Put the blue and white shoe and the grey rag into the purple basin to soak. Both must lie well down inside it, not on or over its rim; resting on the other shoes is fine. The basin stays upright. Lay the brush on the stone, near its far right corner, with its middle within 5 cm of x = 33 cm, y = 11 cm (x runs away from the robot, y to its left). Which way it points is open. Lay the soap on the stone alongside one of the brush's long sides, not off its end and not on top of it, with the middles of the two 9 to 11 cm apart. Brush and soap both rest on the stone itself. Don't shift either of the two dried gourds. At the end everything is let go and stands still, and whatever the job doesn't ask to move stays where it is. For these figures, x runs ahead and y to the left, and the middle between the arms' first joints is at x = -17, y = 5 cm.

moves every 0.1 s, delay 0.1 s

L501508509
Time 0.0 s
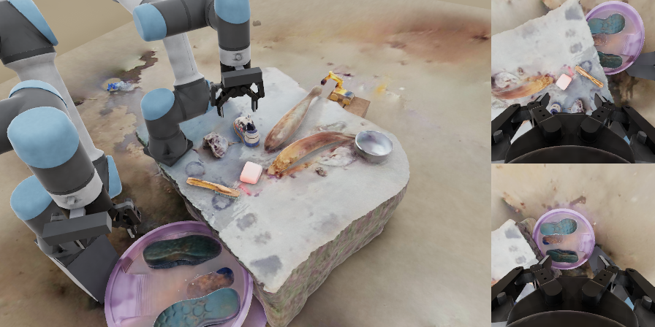C547 R432643330498600501404499473085 L495638425502600497404501474085

L502515519498499500500
L504529537496499499500
L505537547495498499500
L505546556495498499500
L505547557495497499500
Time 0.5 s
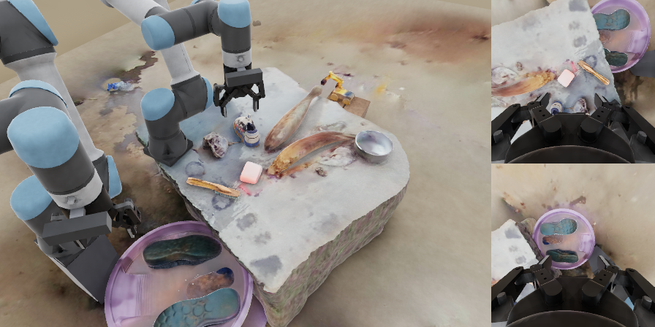C547 R432643330498600501404499473085 L496649438503600492404501472085

L505548559495498499500
L505547559495498499500
L505547559495498499500
L505548559495497499500
L504548557495498499500
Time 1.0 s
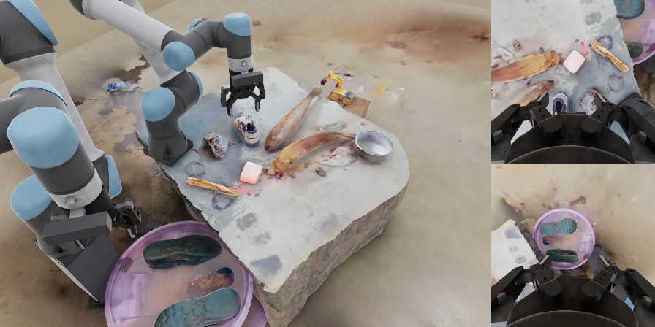C547 R432643330498600501404499473085 L499669464506599484405501469085

L504547555495498500500
L503541548495499500500
L502535541496498500500
L500526529
L500520522
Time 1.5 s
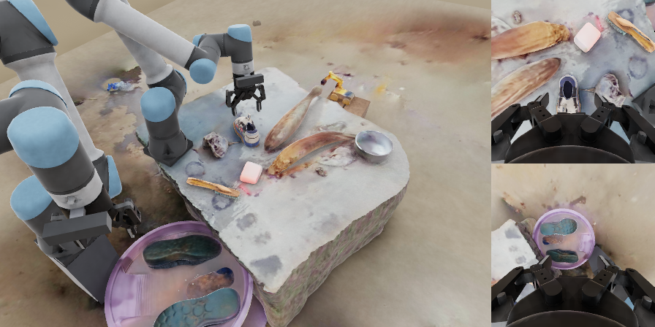C547 R432643330498600501404499473085 L502688487509597477406501466085

L499511511
L498506505
L497502500
L498502500
L498501500
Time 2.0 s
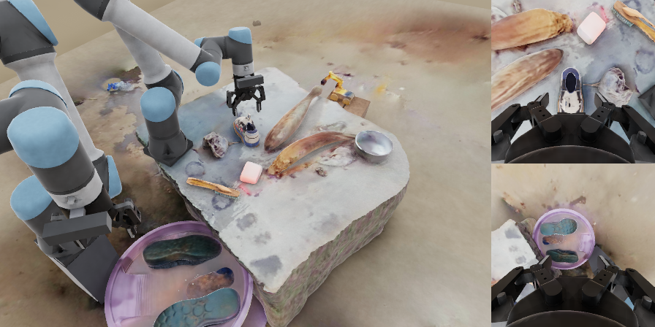C547 R432643330498600501404499473085 L502690490509597477406500466085

hold
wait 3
L502508503
L503517507500501500500
L504529504
L503534498
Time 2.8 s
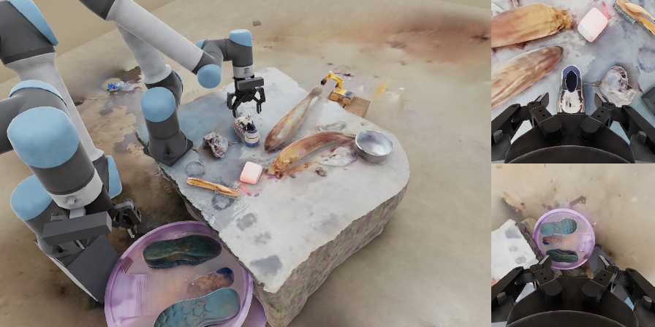C547 R432643330498600501404499473085 L502694491508597477406500466085

L503533494
L502527494
L502519496500500500488
L501514496500501500488
L501507498500500500477
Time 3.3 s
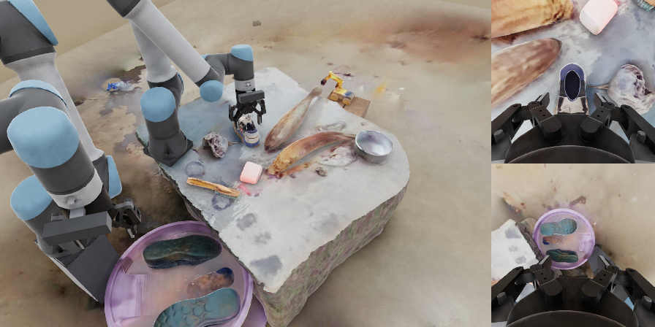C547 R432643330498600501404499473085 L503706489508597477406500466073

L500503499500500501487
L500499500500500501481
L500498500500501500492
L501496500500500500460
L501495500500500500460
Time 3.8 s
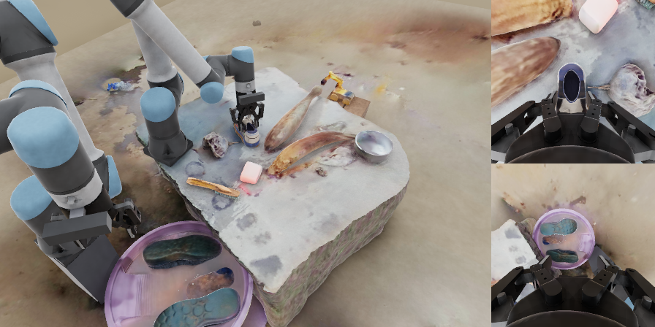C547 R432643330498600501404499473085 L503707489507597477406499467053

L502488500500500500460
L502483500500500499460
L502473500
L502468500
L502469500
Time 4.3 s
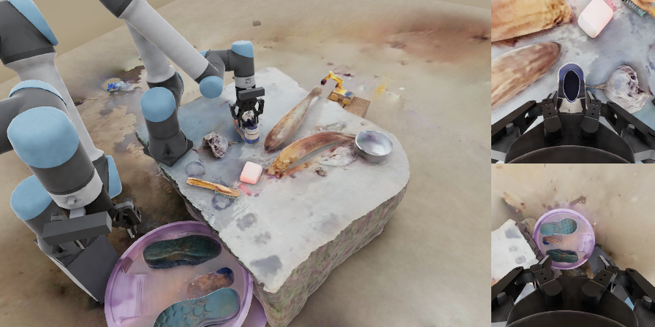C547 R432643330498600501404499473085 L503700489507597477406499467052

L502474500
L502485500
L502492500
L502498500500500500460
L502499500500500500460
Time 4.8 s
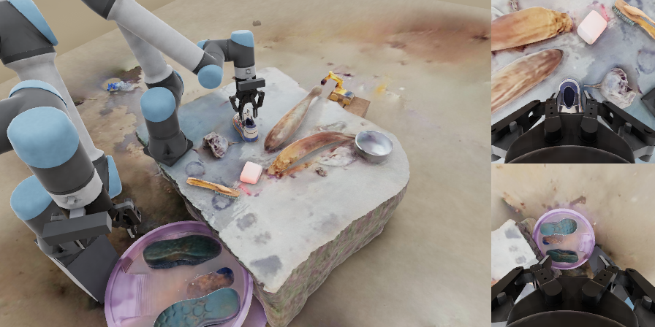C547 R432643330498600501404499473085 L503692489507597477406499467033

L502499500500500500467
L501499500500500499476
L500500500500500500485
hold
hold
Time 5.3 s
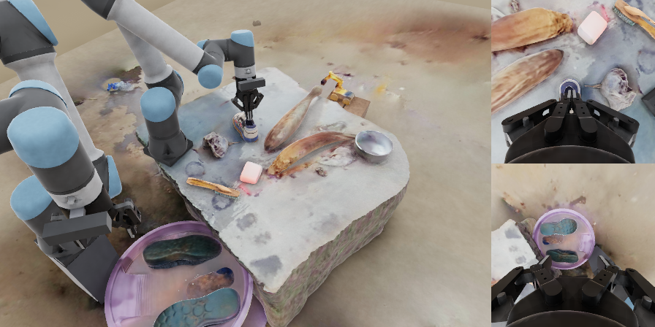C547 R432643330498600501404499473085 L503692489507597477406499467001

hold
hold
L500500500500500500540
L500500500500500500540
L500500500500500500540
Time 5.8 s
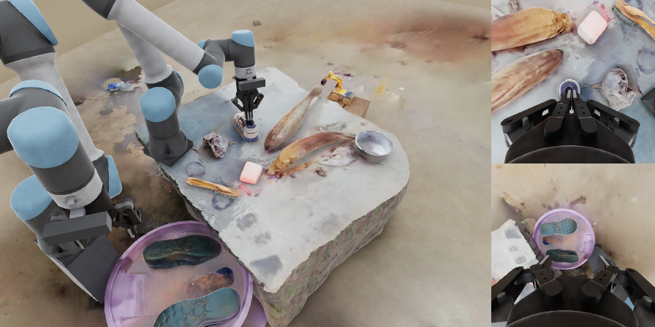C547 R432643330498600501404499473085 L503692489507597477406499467010

L500500500500500500540
L500500500500500500540
L500500500500500500540
L500500500500500500531
L500500500500500500518
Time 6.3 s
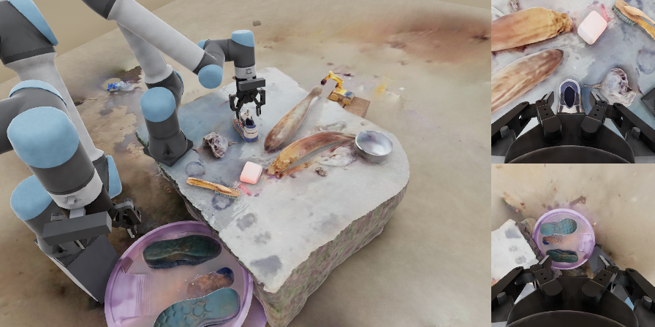C547 R432643330498600501404499473085 L503692489507597477406499467074

L500500500500500500505
hold
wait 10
L498505510
L496510520500499499500
L496522524
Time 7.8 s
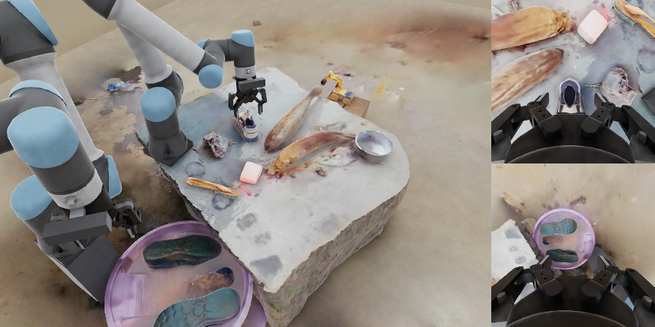C547 R432643330498600501404499473085 L503694492508597477406500467085

L497531519
L499535509
L500532501
L500523496500500501488
L500518496500500501488
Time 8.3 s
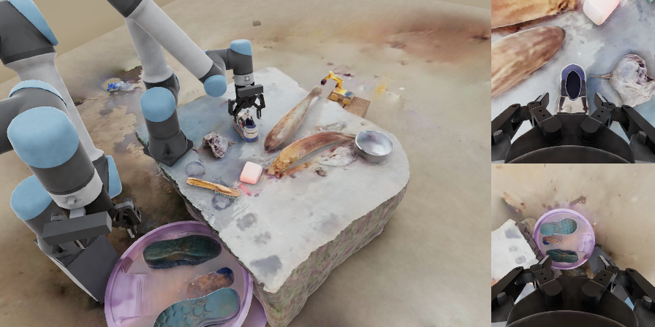C547 R432643330498600501404499473085 L503705496509597477406500466084

L499508498500500501477
L499504499500500500487
L499499500500500500481
L500499500500500500492
L500497500500500500460
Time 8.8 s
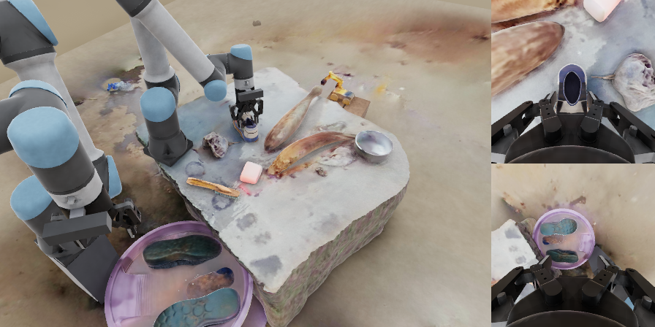C547 R432643330498600501404499473085 L503708496508597477406500466057

L500496500500500500460
L500489499500500500460
L500483499500500500460
L501473500
L501469500
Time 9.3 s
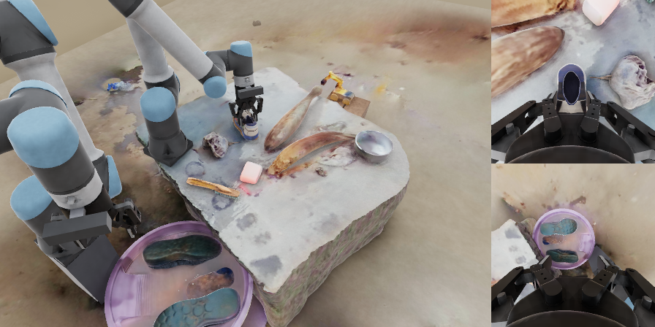C547 R432643330498600501404499473085 L502703496508597477406500466052

L501470500
L500475500
L501486500
L501493500
hold
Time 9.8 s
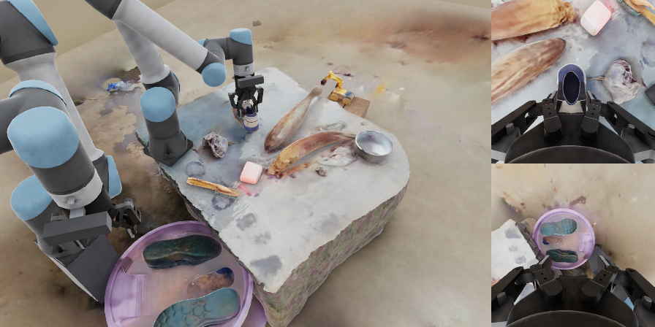C547 R432643330498600501404499473085 L502694496508597477406500466052

hold
L500488497501498501490
L500477494502495502490
L495472474503491503490
L491476455504489503490
L486485435504487504490
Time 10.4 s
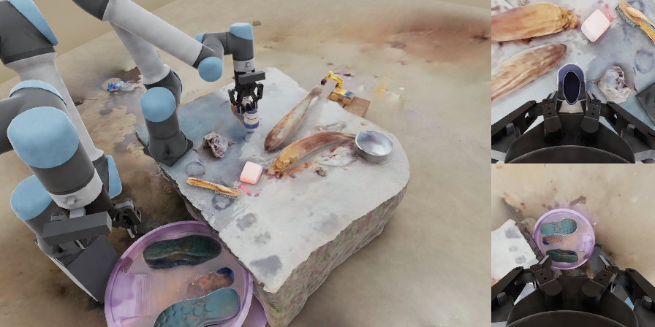C547 R432643330498600501404499473085 L501687491507598480409498459052

L485492430505486504490
L482498426505485505490
L481500426505485505490
L478501427505485505490
L476501428505485505490
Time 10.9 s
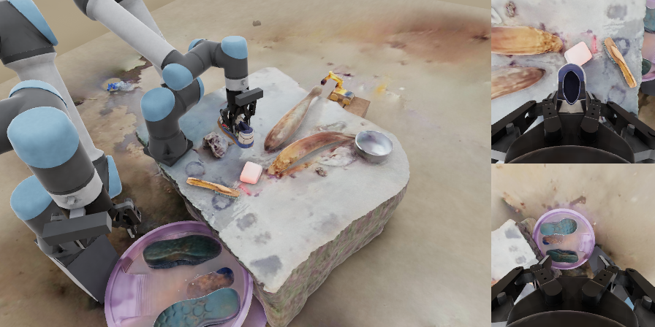C547 R432643330498600501404499473085 L493684455503599489422495437052

L473501429505485505490
L473500430505485505490
L471501430505485505490
L470500430505485505490
L467501430505485505490
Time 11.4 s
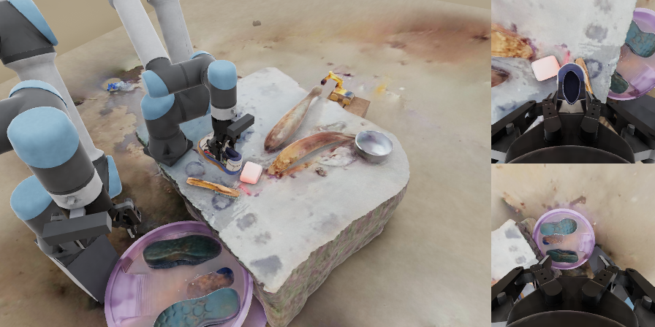C547 R432643330498600501404499473085 L481684424497600496440495421052

L467500430505486505490
L466501431505486505490
L465500431505485505490
L464500432505485505490
L464500432505485505490
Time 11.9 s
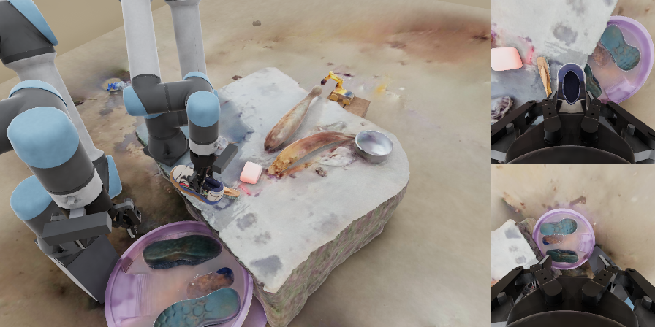C547 R432643330498600501404499473085 L466684393489599503460498408052

L464504432504485505490
L463508433504485505490
L462519436505485505490
L462527439505485506490
L466544450505485506490
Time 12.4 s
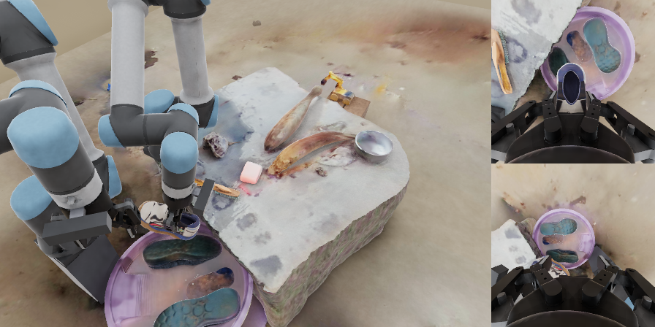C547 R432643330498600501404499473085 L451688366481598506480502402052

L469554459505485505490
L475567476505486505490
L479572486505485505490
L485576498505485505490
L486576502506485505490
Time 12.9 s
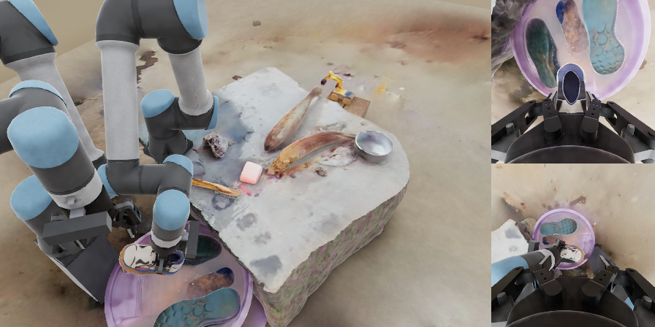C547 R432643330498600501404499473085 L439717352471595507506509401052

L488575505505488504490
L488574505504489504490
L492566505502494502490
L494560504501497501490
L498547503
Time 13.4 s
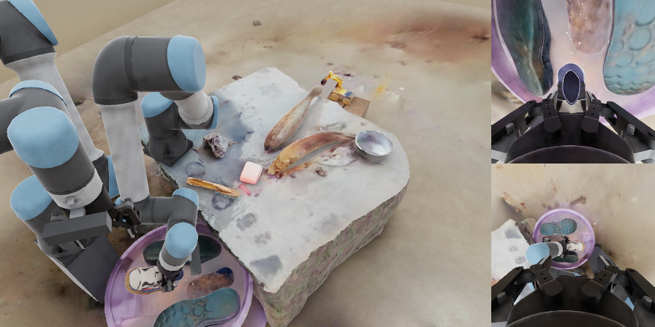C547 R432643330498600501404499473085 L435748353465594506519514403052

L499541502
L500528501
L499522501
L499511501501500500528
L499507501501500500528
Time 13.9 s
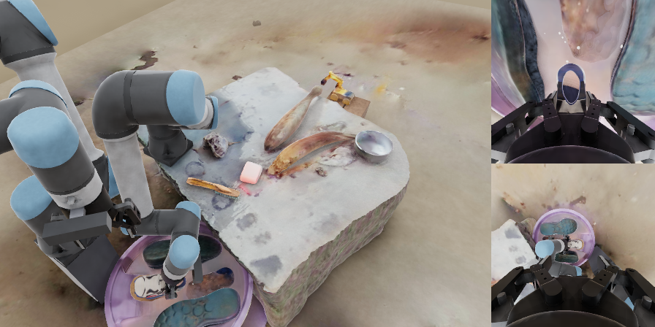C547 R432643330498600501404499473085 L435760353465594507519514403052

L500502501501500500528
L500502501500500500520
L500502501500500500507
hold
hold
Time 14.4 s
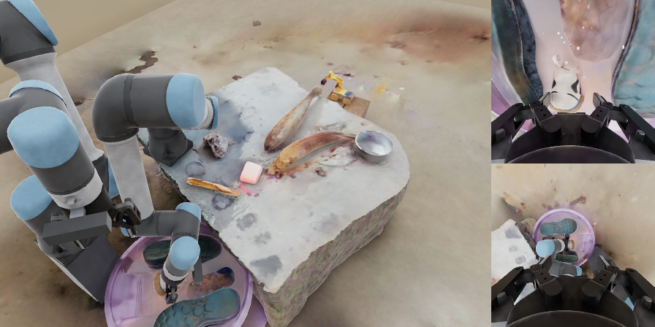C547 R432643330498600501404499473085 L435761353465594507519514403080

hold
hold
hold
L501487500
L503475499
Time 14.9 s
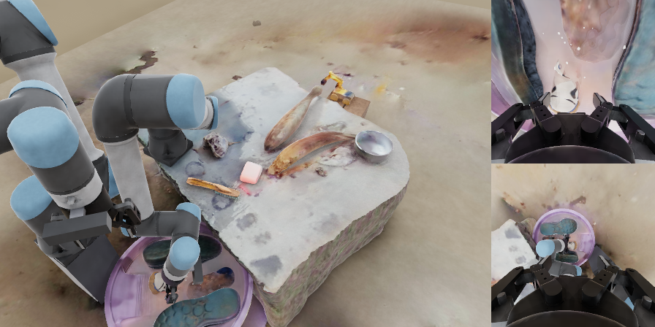C547 R432643330498600501404499473085 L435760353465594507519514403080

L506451498
L509438497
L511424496
L511423496
L512422501499504501500
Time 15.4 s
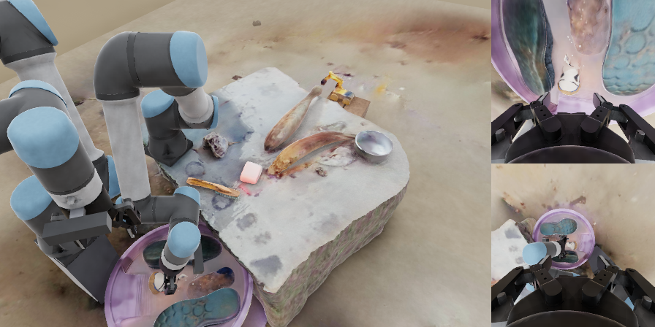C547 R432643330498600501404499473085 L438737353465593508519515403080

L513423507498507501500
L517426519498511502500
L518430528497512502500
L521441544497513502500
L521451553497513502500
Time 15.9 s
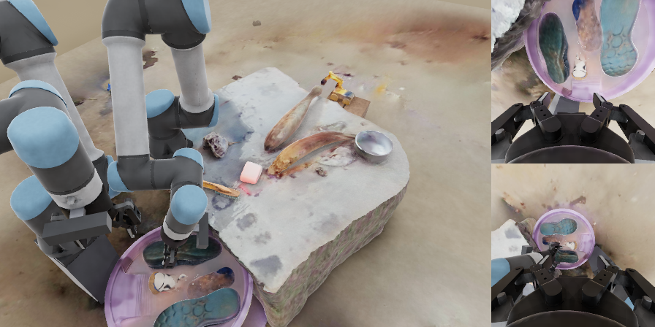C547 R432643330498600501404499473085 L444706360464593511505514401080

L522467565498513502500
L522477569498514502500
L521489573497513502500
L521494573497513502500
L520498575498513502500
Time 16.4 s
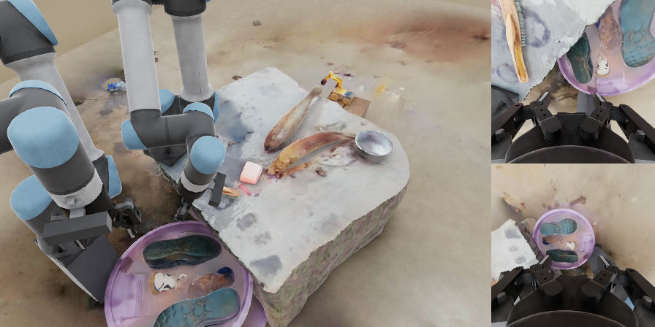C547 R432643330498600501404499473085 L453694390463592515484510402080

L520498575498514502500
L519499575498514502500
L520499575498513503500
L520499575498513502500
L520499575498513502500
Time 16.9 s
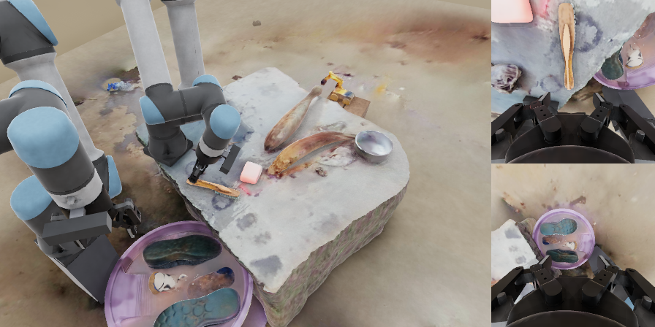C547 R432643330498600501404499473085 L462693423464591521464507407080

L519499575497514502505
L519500575498514502505
L519501574498513502505
L519502573498513502500
L516508562498511502500
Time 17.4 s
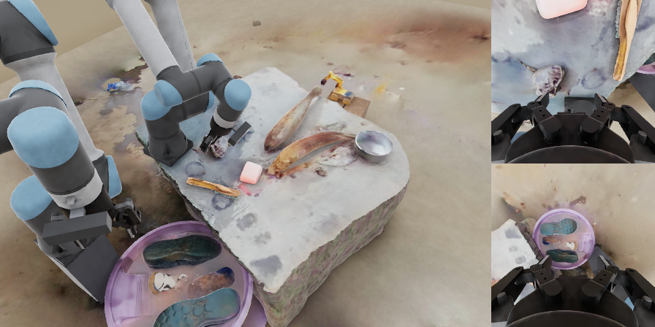C547 R432643330498600501404499473085 L470694456465590525445502416085

L513513552499510502500
L507518530500506501500
L503519516500503500500
L500513503
L500506502
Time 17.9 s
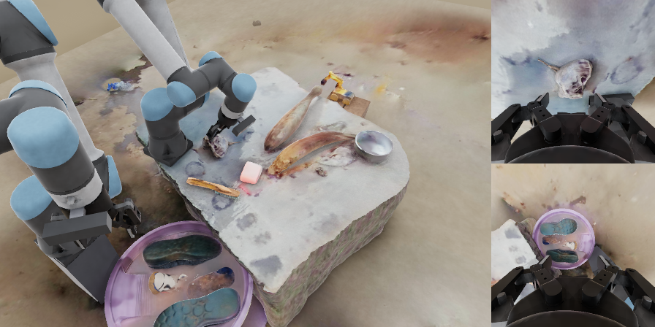C547 R432643330498600501404499473085 L474700473467590528436500423085

hold
hold
L497509503
L495517506
L491526509
L490528510
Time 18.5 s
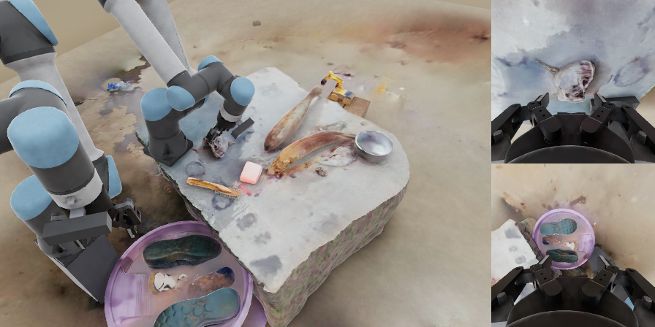C547 R432643330498600501404499473085 L473705475467590528436500423085

L490527509
L492523508
L494516505
L495512504
L497505502500500500490
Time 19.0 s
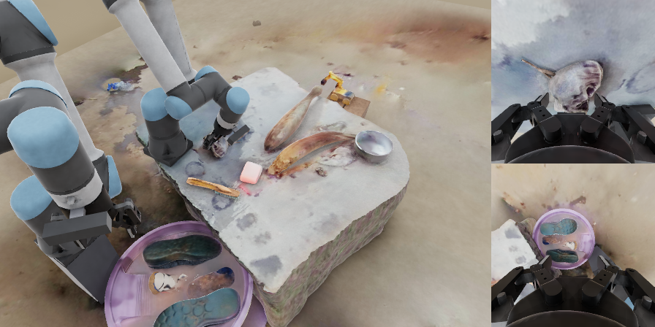C547 R432643330498600501404499473085 L470714478467590528436500423085

L499502502500500500490
L500498501500500500483
L500498500500500500491
L500496500500500500460
L501495500499500500460
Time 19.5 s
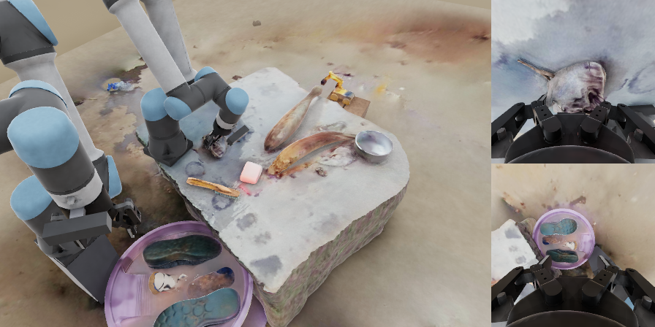C547 R432643330498600501404499473085 L469715478466590528436500423076

L501494500499500500460
L501495499
L501494499
L501493499500500500460
L501483499500500500460
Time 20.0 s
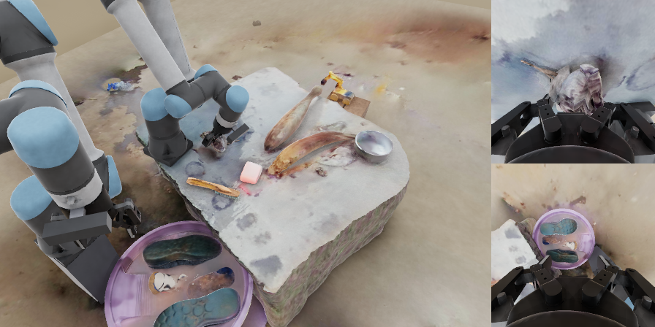C547 R432643330498600501404499473085 L469713478466590528436500423060

L501474499500500500460
L501467499499500499460
L501468499499500499460
L501480499499500499466
L501491499500500499469
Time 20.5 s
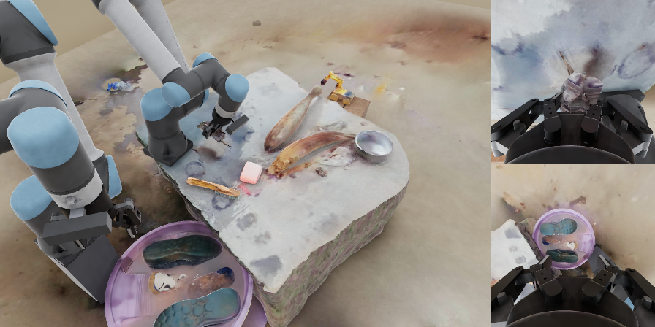C547 R432643330498600501404499473085 L469702478466590528436500423030

L501499499500500500472
L501499499500500500473
L501499500500500500473
hold
hold
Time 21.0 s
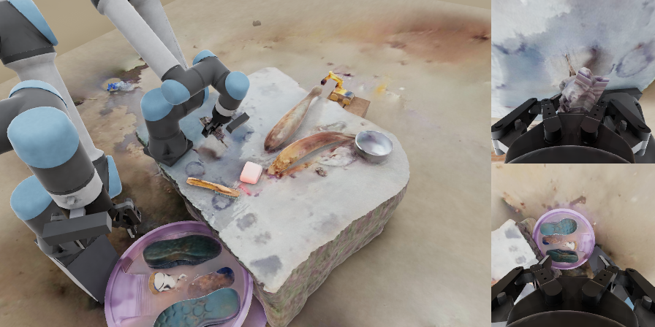C547 R432643330498600501404499473085 L469700478466590528436500423027

hold
hold
hold
hold
hold
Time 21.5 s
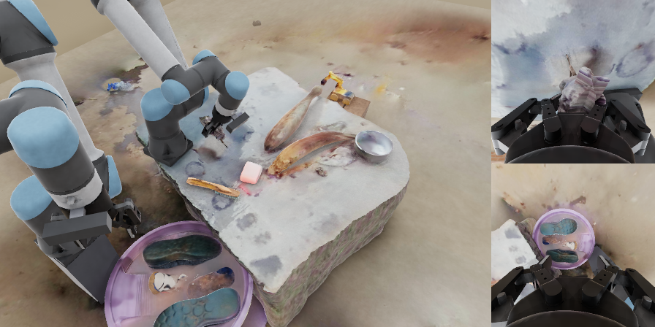C547 R432643330498600501404499473085 L469700478466590528436500423026

hold
hold
hold
hold
hold
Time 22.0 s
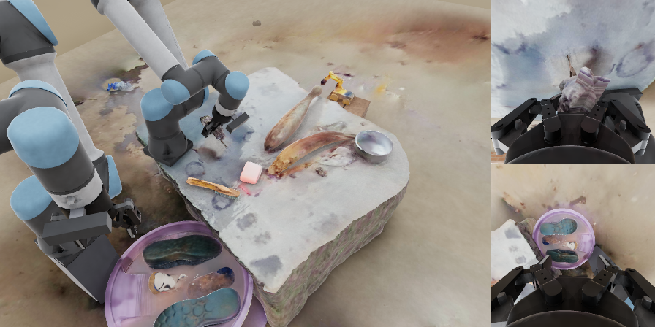C547 R432643330498600501404499473085 L469700478466590528436500423026

hold
hold
hold
hold
hold
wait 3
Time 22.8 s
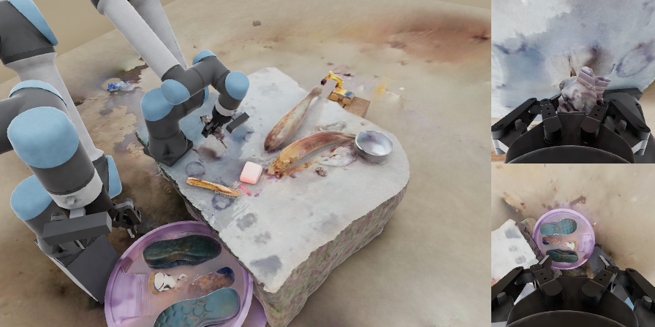C547 R432643330498600501404499473085 L469700478466590528436500423026

hold
hold
hold
hold
hold
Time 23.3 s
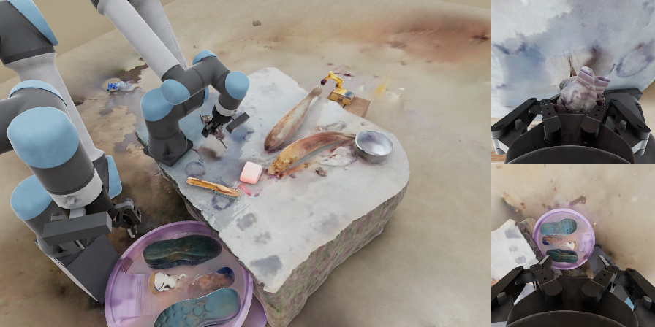C547 R432643330498600501404499473085 L469700478466590528436500423026

hold
hold
hold
hold
hold
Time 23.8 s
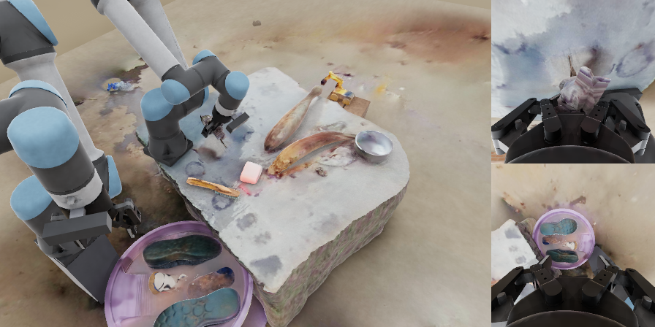C547 R432643330498600501404499473085 L469700478466590528436500423026

hold
hold
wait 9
L499492495
L499483490500500499490
L499480469500499498490
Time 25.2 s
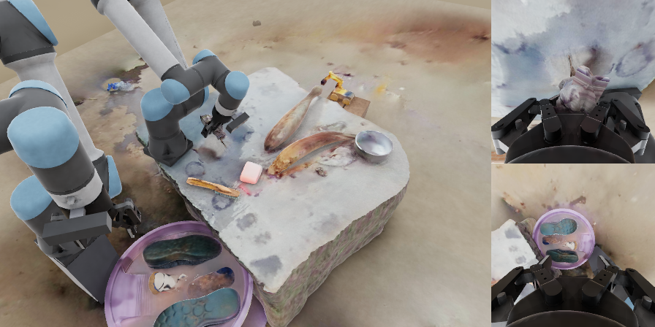C547 R432643330498600501404499473085 L469698477466590528436500423025

L498484451500499497490
L497492433501499496490
L496496428501499496490
L496499425501498496490
L495499425501498496490
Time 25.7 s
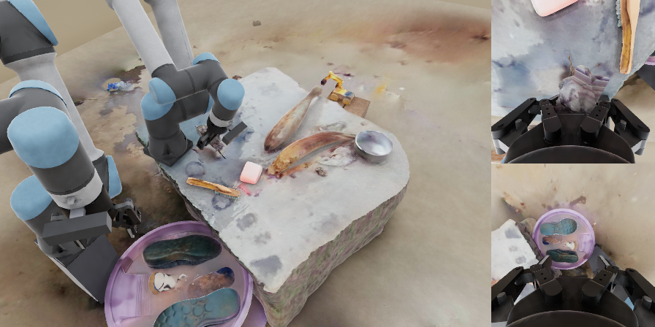C547 R432643330498600501404499473085 L468694453470591529437504422025

L496500425501498496490
L496500425501499496490
L496500425500499496490
L495500425501499496490
L496500425501498496490
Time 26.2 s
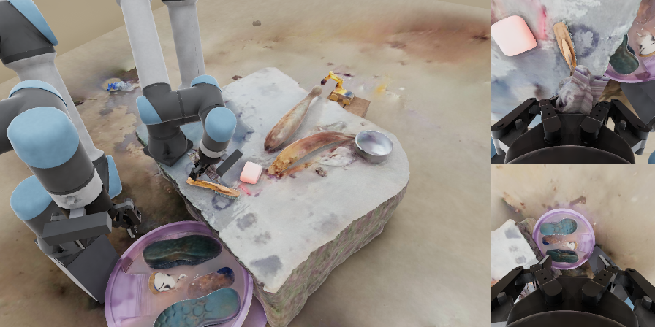C547 R432643330498600501404499473085 L466694416476593529440509421025

L496500424501498497490
L496501425501498496490
L495501425501498496490
L495505426501498496490
L495509426500499497490
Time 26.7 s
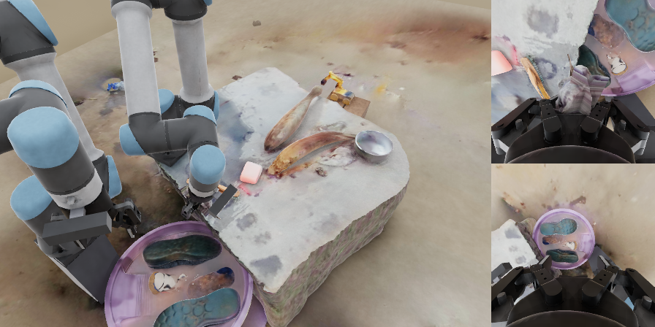C547 R432643330498600501404499473085 L465694382481593530443514419025

L494523431501499496490
L494532435501499496490
L493550454501498496490
L493560468501498496490
L493571492501498496490
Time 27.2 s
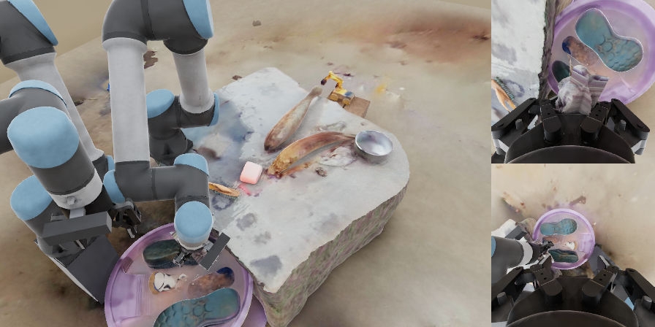C547 R432643330498600501404499473085 L462707358485594531445518418025

L493573503501499496490
L494572512501499497490
L494570511501499497490
L496562509
L497556506
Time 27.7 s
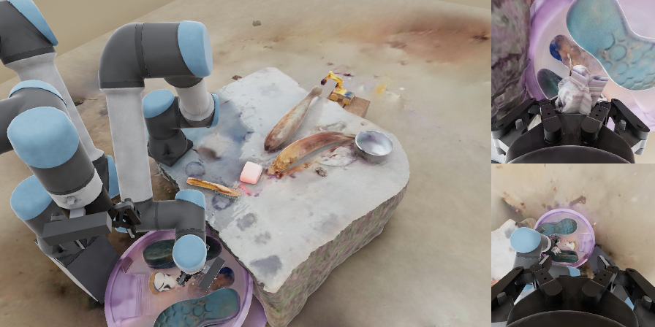C547 R432643330498600501404499473085 L459739359489594532448522418025

L499545504
L499539503
L500527502
L500520500
L500510500500500500540
